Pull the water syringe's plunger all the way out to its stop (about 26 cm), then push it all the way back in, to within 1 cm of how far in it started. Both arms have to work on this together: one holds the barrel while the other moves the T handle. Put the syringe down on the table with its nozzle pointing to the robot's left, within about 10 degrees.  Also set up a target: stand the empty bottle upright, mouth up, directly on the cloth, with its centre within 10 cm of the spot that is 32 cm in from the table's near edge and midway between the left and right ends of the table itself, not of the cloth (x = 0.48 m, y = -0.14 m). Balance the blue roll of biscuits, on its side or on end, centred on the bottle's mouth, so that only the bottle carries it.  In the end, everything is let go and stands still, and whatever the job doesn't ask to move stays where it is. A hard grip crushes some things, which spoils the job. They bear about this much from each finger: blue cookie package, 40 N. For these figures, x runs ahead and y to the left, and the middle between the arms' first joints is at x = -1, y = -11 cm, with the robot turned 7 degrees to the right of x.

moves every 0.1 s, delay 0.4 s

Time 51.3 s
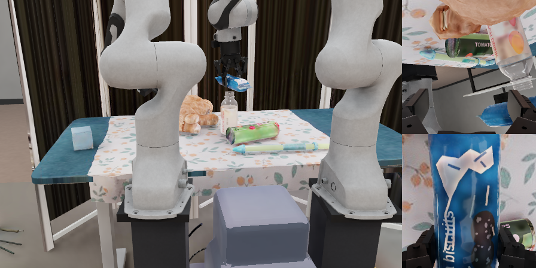C517 R531563607508600502594492533048e578456507 L484572604583543465548476584073e457473534

R491513506 L501497498
R492513506
R495510506
R497505506 L499501501
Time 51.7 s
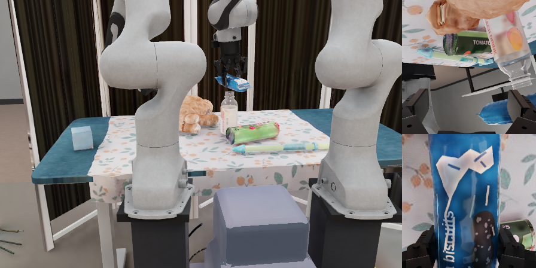C517 R531563607508600502594492534048e578456507 L486571603584543466547475585073e457472533

R500500505 L499501501
R501498502 L499501501
L499501501
R500499498 L499501501
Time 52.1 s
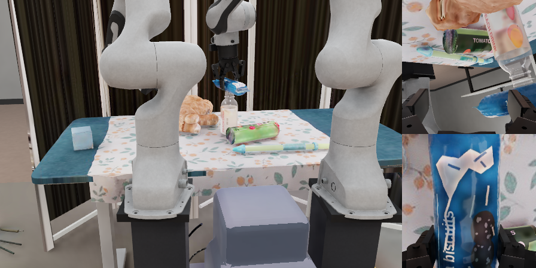C517 R528567607507600503593492536048e577458509 L486570603584543466547475585073e457471532

R499498497 L499501501
R499498497 L499501501
R500498497
R501498498
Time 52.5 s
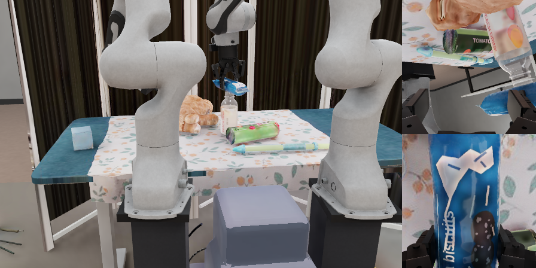C517 R529567609507600503593493536048e577458510 L486570603584543466547475585073e457471532

R501498498
R501498498
R501499498
R501499498
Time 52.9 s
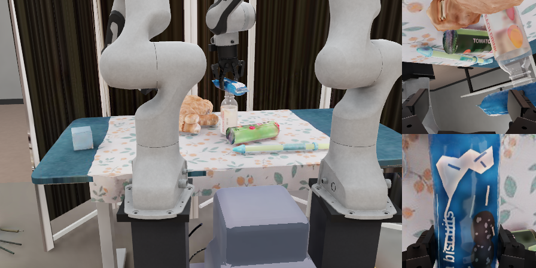C517 R528567609507600503593493536048e577458510 L486570603584543467547475585073e457471532

R501499498
R500499498
R500499499
R500498499
R500498499 L499500502
R500499499 L500500502
hold
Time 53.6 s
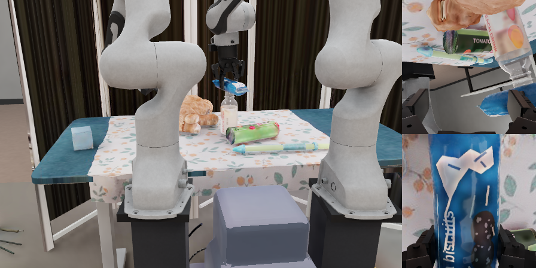C517 R528567609507600502593493536048e577458510 L486570602584543466547475585073e457471532

hold
hold
hold
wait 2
R501501499
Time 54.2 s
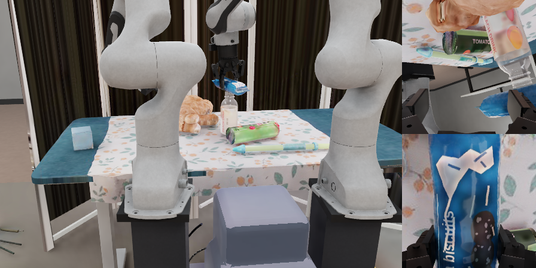C517 R528567609507600502593493536048e577458510 L486570603584543466547475585073e457471533

R501502500
R501502500
R502503500
R502503500
R502503500
R502503500500500500537
R501503500500500500537
R501503500500500500537
R501502500500500500525
R500502500500500500514
R500502501
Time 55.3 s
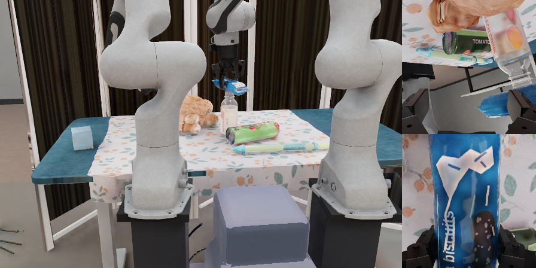C517 R528567609507600502593493536054e577458510 L486570603584543466547475585073e457471533

hold
hold
hold
hold
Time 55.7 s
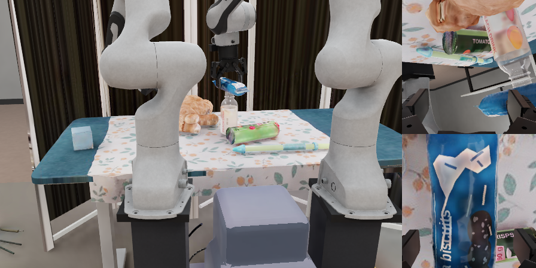C517 R529567608507600502593493536085e577458510 L486570603584543466547475585073e457471533

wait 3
R499494501
R499487501
R499472500
R500457500
R500440498
R501430497
R501433497
R500440496
R500461496
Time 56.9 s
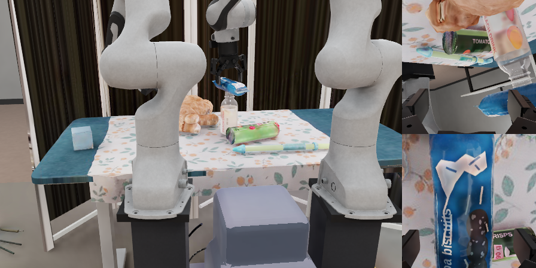C517 R529562609506600503593493535085e578457508 L486570603584543466547475585073e457471533

R499479497
R499492497
R499497497
R499498497
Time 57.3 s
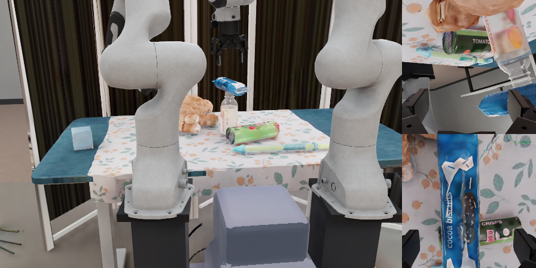C517 R529545609506600504594493534085e580454504 L486570603584543466547475585073e457471533

R499498497
R499497498
R499497500
R499498501
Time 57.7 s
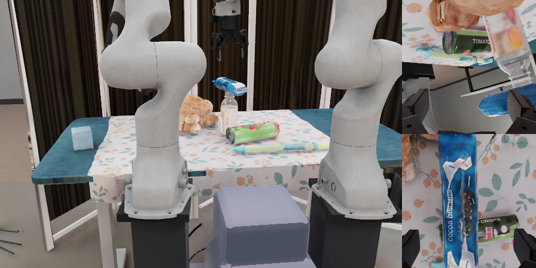C517 R529541609506600504594493534085e581454503 L486570603584543466547475585073e457471533

R500499502
R501501502
R500502502
R500502502
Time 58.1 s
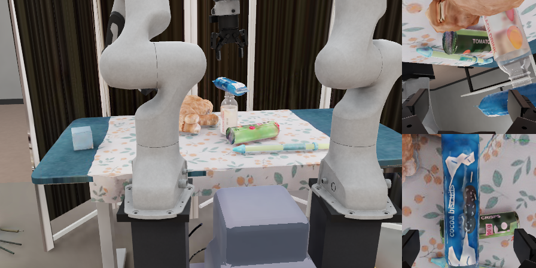C517 R529540608507600502593493536085e581454503 L486570603584543466547475585073e457471533

R499502501
hold
hold
hold
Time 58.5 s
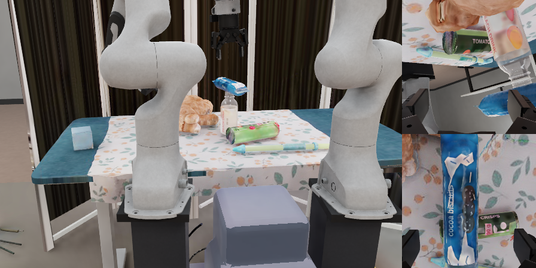C517 R529540608507600502593493536085e581454503 L486570603584543466547475585073e457471533

hold
hold
hold
hold
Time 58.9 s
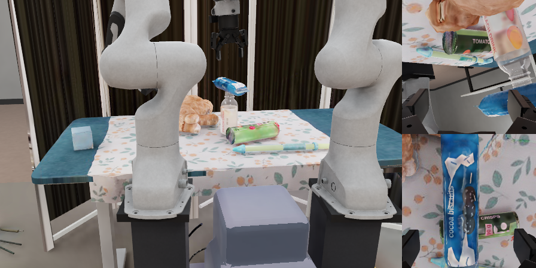C517 R529540608507600502593493536085e581454503 L486570603584543466547475585073e457471533

hold
hold
hold
hold
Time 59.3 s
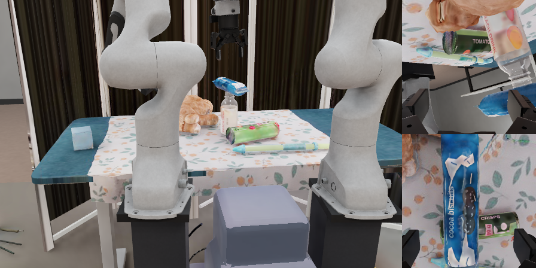C517 R529540609507600502593493536085e581454503 L486570603584543466547475585073e457471533

hold
hold
hold
hold
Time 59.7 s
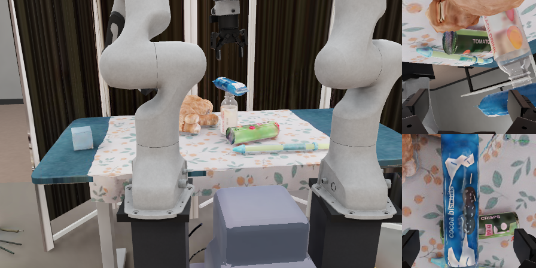C517 R529540609507600502593493536085e581454503 L486570603584543466547475585073e457471533

done
